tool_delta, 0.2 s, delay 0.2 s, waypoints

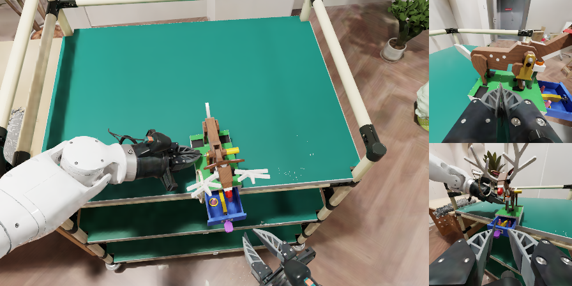R 76 668 183, -57 22 79, 82 5 57, 30. L -41 681 370, 81 47 34, 39 0 -92, 0. Camera 746, 1 86 51, 100 -1 0

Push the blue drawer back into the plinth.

R482488509491498513499 L500500500499500500500
